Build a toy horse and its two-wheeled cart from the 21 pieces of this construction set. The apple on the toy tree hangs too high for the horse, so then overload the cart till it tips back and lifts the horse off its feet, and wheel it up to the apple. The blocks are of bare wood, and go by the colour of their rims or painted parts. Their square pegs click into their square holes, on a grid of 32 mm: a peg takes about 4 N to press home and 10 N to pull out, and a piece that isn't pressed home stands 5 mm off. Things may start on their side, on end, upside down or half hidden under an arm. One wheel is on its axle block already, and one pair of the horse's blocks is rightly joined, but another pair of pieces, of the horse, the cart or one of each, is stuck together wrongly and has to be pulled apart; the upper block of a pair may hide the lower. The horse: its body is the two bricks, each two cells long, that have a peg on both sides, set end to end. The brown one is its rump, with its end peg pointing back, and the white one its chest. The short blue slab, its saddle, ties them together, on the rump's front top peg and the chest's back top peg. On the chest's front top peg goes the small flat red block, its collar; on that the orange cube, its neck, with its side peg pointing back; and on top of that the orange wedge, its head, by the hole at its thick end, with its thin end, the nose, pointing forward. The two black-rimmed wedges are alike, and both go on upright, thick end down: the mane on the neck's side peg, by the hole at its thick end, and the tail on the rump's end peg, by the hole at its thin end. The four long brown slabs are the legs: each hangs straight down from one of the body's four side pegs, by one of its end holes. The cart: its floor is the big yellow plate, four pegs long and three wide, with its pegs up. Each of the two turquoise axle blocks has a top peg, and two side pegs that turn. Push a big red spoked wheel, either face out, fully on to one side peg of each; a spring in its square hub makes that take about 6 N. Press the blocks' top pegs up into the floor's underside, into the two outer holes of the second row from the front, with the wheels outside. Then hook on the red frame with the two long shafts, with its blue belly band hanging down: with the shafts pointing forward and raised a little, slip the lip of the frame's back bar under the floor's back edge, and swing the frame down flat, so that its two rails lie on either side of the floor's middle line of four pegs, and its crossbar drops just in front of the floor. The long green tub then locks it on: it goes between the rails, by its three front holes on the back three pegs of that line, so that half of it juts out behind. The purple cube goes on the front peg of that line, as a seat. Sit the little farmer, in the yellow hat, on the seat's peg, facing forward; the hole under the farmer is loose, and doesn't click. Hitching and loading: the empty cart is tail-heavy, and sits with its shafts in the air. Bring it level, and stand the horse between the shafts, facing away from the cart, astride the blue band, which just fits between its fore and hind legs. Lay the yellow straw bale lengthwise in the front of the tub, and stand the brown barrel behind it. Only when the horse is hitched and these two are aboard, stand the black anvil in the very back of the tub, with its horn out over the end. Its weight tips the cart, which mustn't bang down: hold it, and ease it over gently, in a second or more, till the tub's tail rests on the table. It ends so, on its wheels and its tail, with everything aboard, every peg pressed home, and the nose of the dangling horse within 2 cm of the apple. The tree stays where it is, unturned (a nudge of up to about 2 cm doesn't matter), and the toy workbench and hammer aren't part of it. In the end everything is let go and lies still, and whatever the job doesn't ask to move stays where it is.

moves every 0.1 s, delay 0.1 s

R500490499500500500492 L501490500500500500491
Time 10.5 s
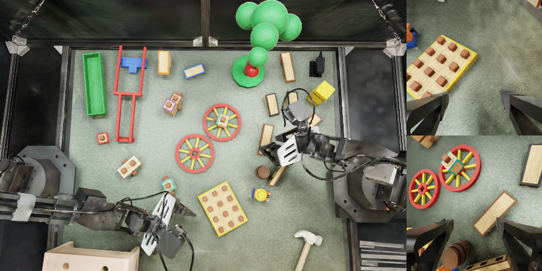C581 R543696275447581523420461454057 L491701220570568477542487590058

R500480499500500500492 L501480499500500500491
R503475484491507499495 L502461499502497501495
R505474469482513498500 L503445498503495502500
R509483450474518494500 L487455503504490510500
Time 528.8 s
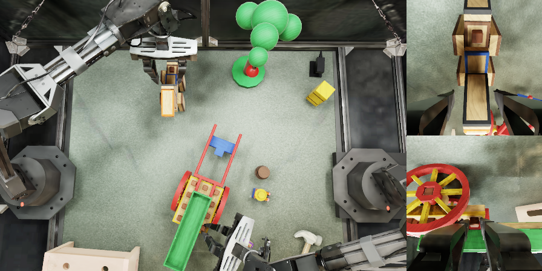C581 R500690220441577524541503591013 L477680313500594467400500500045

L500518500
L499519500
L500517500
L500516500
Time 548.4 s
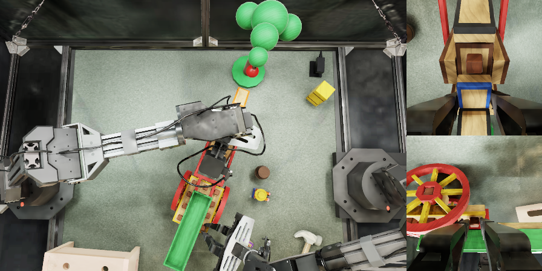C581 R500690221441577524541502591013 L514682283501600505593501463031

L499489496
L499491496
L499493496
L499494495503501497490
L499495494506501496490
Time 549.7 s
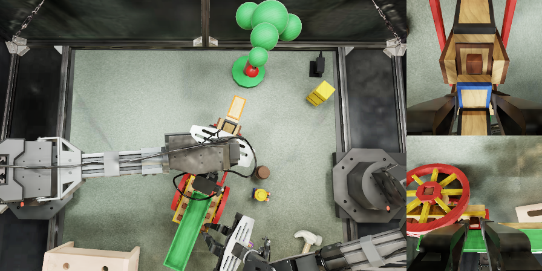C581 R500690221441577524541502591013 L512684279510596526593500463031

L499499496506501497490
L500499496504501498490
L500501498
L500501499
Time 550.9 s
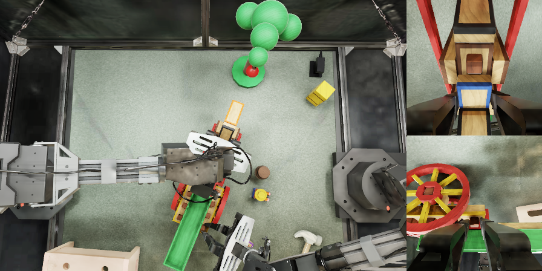C581 R500690221442577524541502591013 L512689278513594531593499463031

L501509498
L500509498
L500510498
L500510498
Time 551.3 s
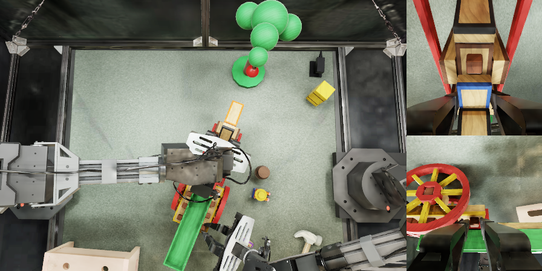C581 R500690221442577524541502591013 L512690278514594531593499463031

L500511498
L500509498
L500507499
L500506499
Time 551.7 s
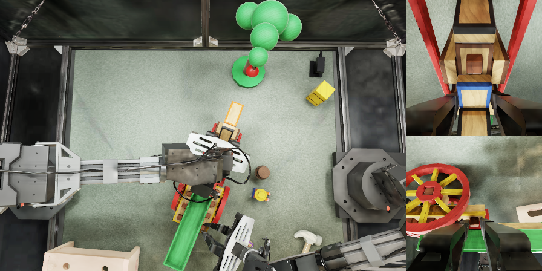C581 R500690221442577524541502591013 L512691278514594531593499463031

L501505498
L500505498
L500505499
L500503498
L500502498
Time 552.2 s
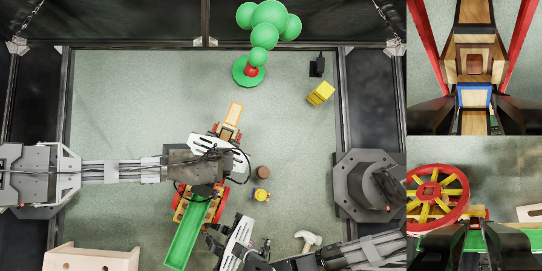C581 R500690221442577524541502591013 L512692278513594531593499463031

L500502499
hold
L500502499
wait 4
R500499500499500500514 L500501500500500500514
R500500499500500500511 L500502499500500500512
R500500500500500500509 L500501500500500500509
hold
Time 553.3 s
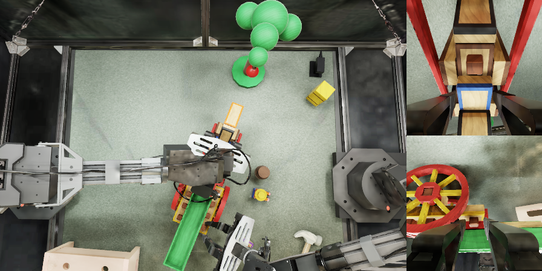C581 R500690220442578524541503591023 L512693278513594531593500462041

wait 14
R504492499 L499491497
R508485497 L498484495
R512474495499500501534 L498473491
R515469493499500501534 L498466488
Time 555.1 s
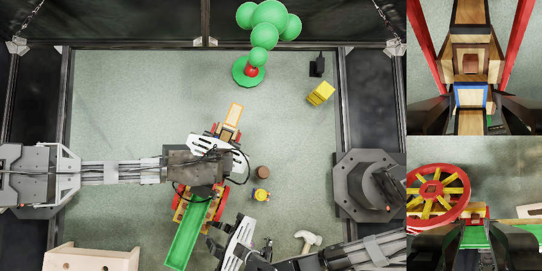C581 R502686221442578524541502591036 L511690277511594531593501463041

R529479495492505494521 L501459486500498493500
R542490498485510487500 L501458488500494488500
R550511497477515481500 L502462491498485479500
R553527496472519477500 L500469492497479473500
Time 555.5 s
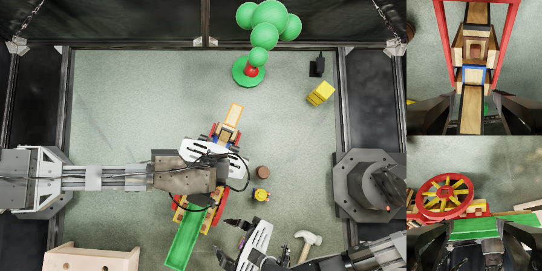C581 R514682218453587517549509587057 L510678273519593532596489472041

R549531493469523477500 L499474494494477469500
R546529490468525479500 L498478492492478468500
R539522484468526481500 L496482490488479468481
R534517481468527483500 L495486487486480468481
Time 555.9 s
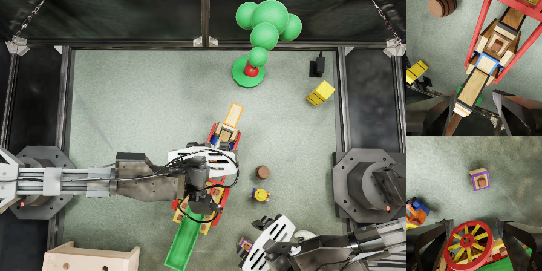C581 R530692215479597491574522564057 L508670272544584532588452505033

R525509479468529485500 L492491482482482469489
R520504479468530486500 L490494478479484469500
R512498481468531488500 L487497473474487471500
R506495482469532489500 L484501469472489473500
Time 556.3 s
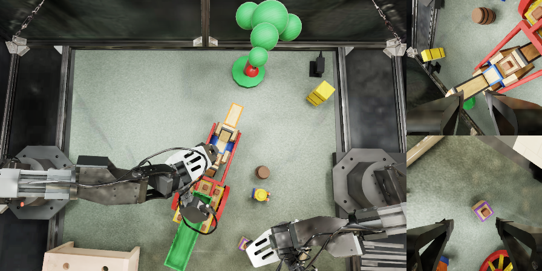C581 R538694207487591460593525527057 L504667265566571524559430540023

R498491485470533490500 L480506464468492477500
R494489488470534490500 L477510459466495480500
R487490495470535491500 L471515455463497485500
R482492499471536491500 L467519452461499489500
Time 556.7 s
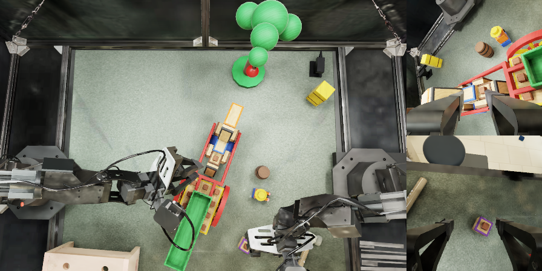C581 R537691203478576439597519488057 L496669255580559508538440570023

R480507505477532491500 L464522450460500494500
R481522507482527491500 L462523450460501498500
R489533506489517493500 L465528452465504503500
R494535504494510494500 L470531455470506505500
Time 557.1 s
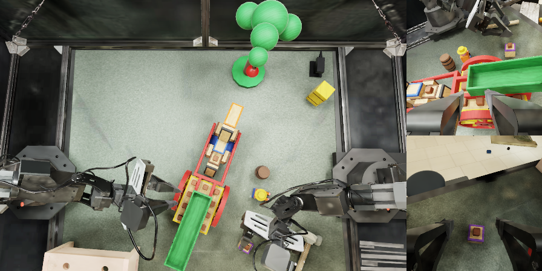C581 R530694203460561432588505453057 L482675237585549480532483593023

R499524502497505496500 L487530468482505504500
R501513502499504496500 L501529481491503504500
R502506502499503497500 L505521491497501503500
R502505502499502497500 L503515496
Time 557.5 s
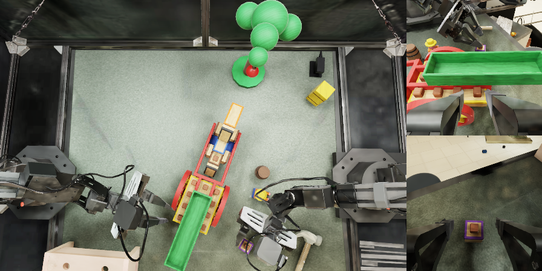C581 R529699204459561432587503450057 L479682229582548469536498593023

R502505501499502498500 L502509497
R502505502499502498500 L502507497
R502503501 L501507497
R502502501 L501507498
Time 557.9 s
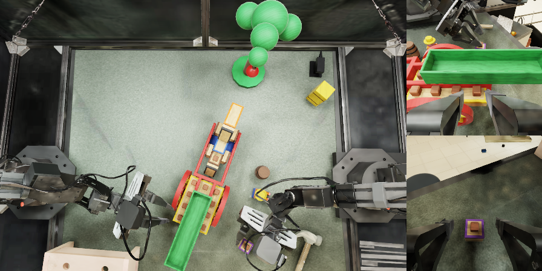C581 R529700204459561432586501449057 L479684229582548469536499593023

L501505498
L501502498
hold
hold
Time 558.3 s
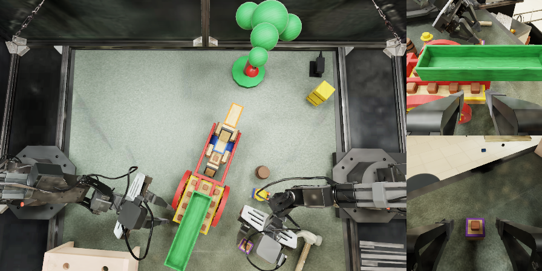C581 R529701204459561432586501449057 L479685228581549468537500593023

hold
L502499500
L502499501
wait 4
L502502500
L504504499
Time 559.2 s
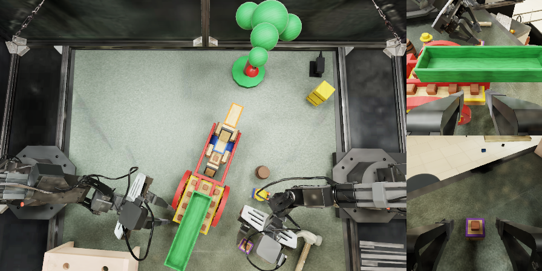C581 R529700204459561432586501449057 L480685228581549468537499593023

L504504499
L503505498
L504505498499499500500
L503505498
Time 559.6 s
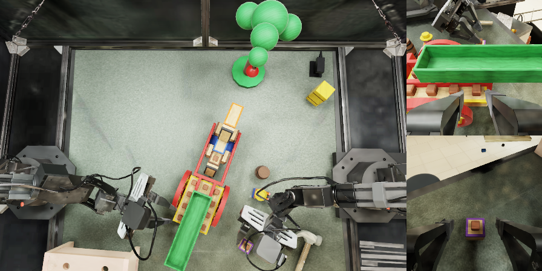C581 R530701204459561432586501449057 L481687228581549469536499593023

L504505497
L504505497
L503504497
L503504496500499500500
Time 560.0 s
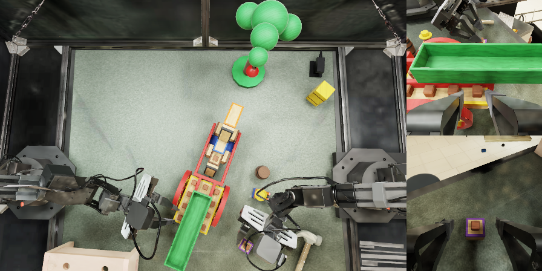C581 R530701204459561432586501449057 L483689228582549469536500593023

L504505497
L503505496
L502505498
L501504499
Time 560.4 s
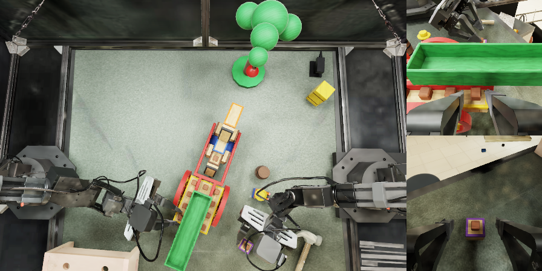C581 R530701204459561432586501449057 L484690227582548469535499593023

L500504500
L499505500
L500504500
L499503501
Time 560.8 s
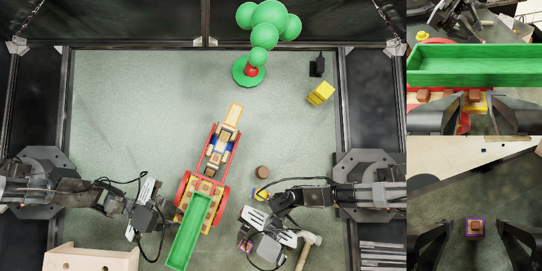C581 R530701204459561432586501449057 L485690226582548469536499593022

L498504501
L498504501
L498504502
L500500500500500500500
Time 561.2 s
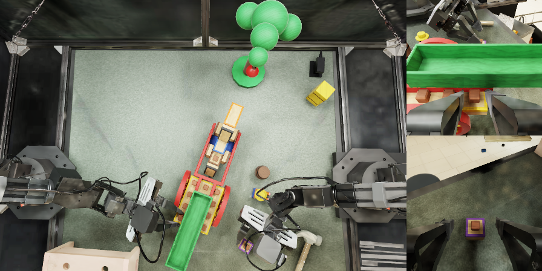C581 R530701204459561432586501449057 L485690226582548469536499593022

hold
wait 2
L500499500500500500478
L500499500500500500478
L500498500500500500490
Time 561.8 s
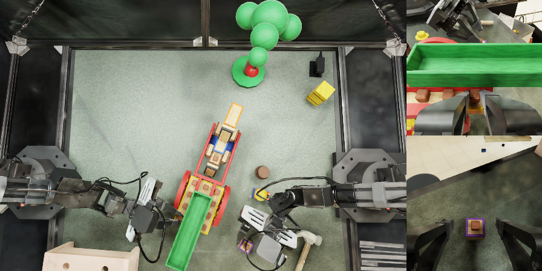C581 R530701204459561432586501449057 L485690226582548469536499593011

L500498500500500500490
L500499499500500500490
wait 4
L500499500500500500514
L500500501500500500509
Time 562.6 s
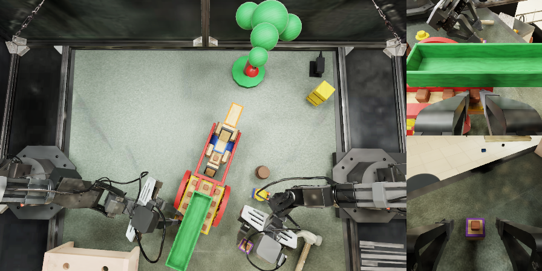C581 R530701204459561432586501449057 L485690226582549469536499593012

L501499500500500499506
L500499499
hold
hold
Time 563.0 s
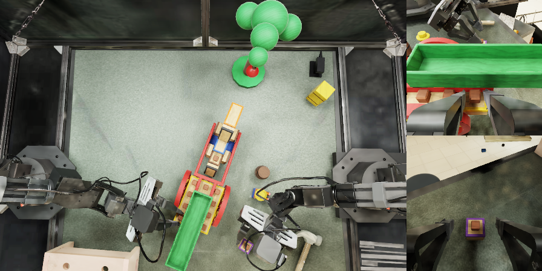C581 R530701204459561432586501449057 L485690226582548470535499594019

L498499499
L497500500
L498501500
L497504500
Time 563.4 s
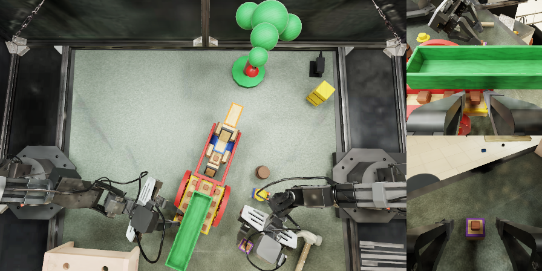C581 R530701204459561432586501449057 L485689226583547469535499593019

L497505500
L496507500
L496508500
L496509501
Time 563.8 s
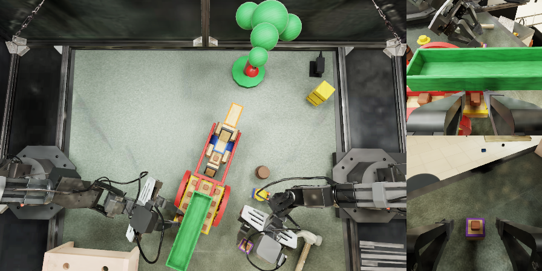C581 R530701204459561432586501449057 L485689226583546469536498593019

L496510501500499503500
L496509500500499503500
L496509500
L495509499
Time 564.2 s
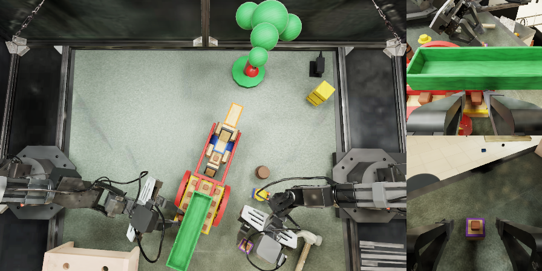C581 R530701204459561432586501449057 L486689226583546470535499594019

L496507499
L496506500
L497504500
L498503501
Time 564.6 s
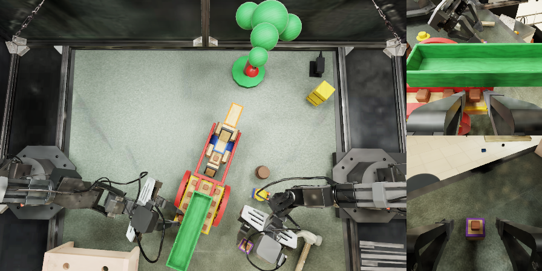C581 R530701204459561432586501449057 L485690226583547470535499594019

L498503501
L499502501
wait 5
L499502501
hold
L500500500
hold
hold
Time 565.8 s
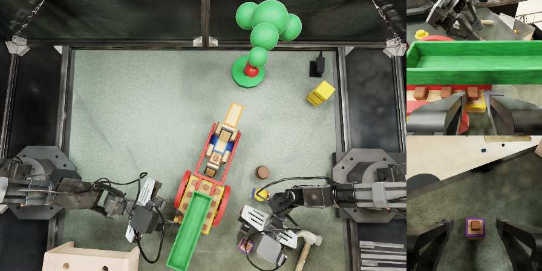C581 R530701204459561432586501449057 L484691226582548470535499594019

hold
L500500500500500500481
L500499500500500500481
L500498500500501500490
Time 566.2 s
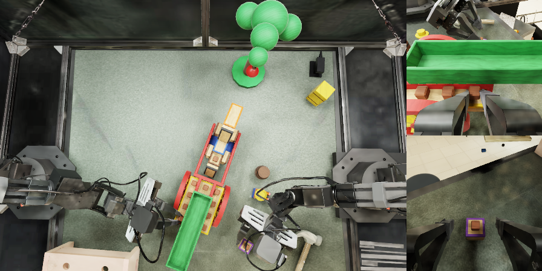C581 R530701204459561432586501449057 L484691226582548470535499594011

L500499499500501500490
L500498500500500499490
hold
hold
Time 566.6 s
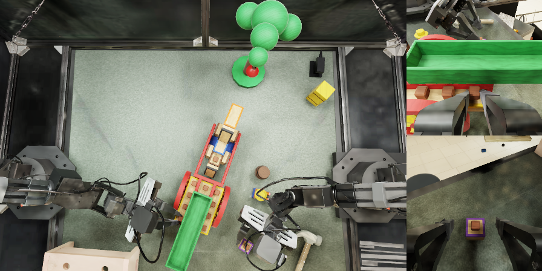C581 R530701204459561432586501449057 L484691226582548470535499594011

hold
hold
L499499499500501500514
L501497500500500500506
L501498499
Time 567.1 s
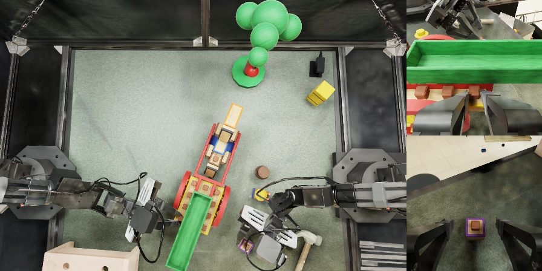C581 R530701204459561432586501449057 L484691226582548470535499593019

L503498499
L504498498
L505497498
L505498498
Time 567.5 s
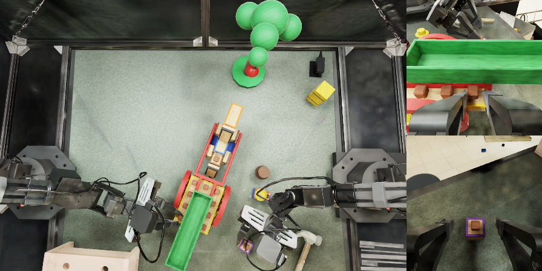C581 R530701204459561432586501449057 L484691226582549470535499594017

L505497498
L505497498
L505498498
L505498498
L504498498
L503497498
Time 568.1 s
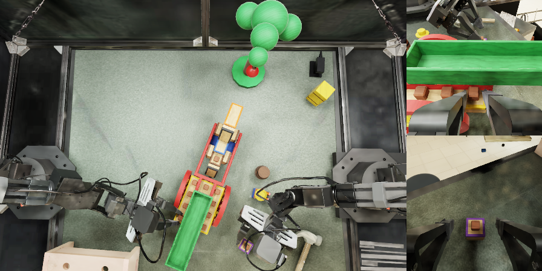C581 R530701204459561432586501449057 L485691226582549470535499594017

L501498499
hold
L501499499500500499483
L500499500500500499483
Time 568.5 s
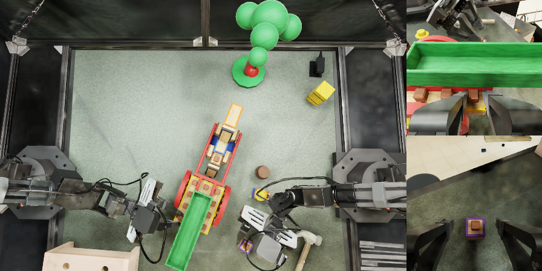C581 R530701204459561432586501449057 L485691226582549470534499594012

L501499500500501499489
L500500500500501500489
L500500500500500500489
hold
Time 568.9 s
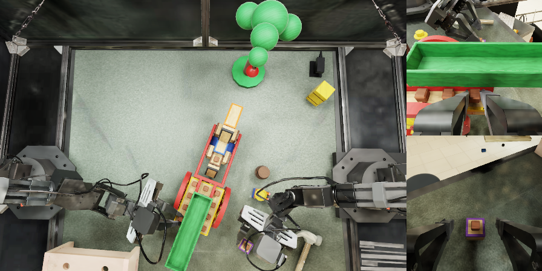C581 R530701204459561432586501449057 L485691225582548469535499594012

hold
hold
hold
R499505501
R499509501
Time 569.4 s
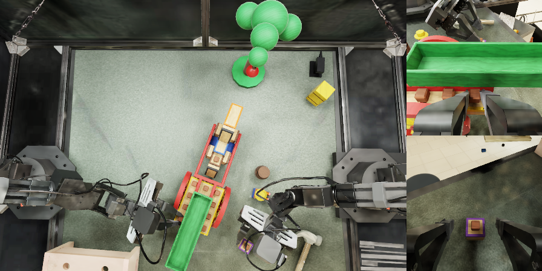C581 R529701204459561432586501449057 L485691225582548470535500594012

R499513501
R500512501
R501509500
R501508500
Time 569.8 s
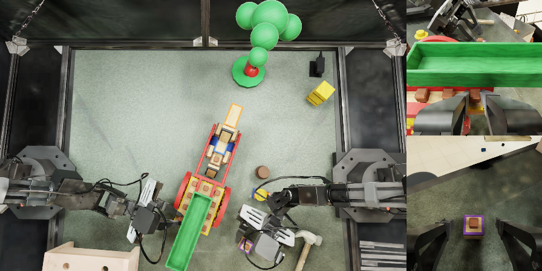C581 R529704204459561432586501449057 L485691225582548470535500594012

R502510500
R502511500
R502509500
R502508500
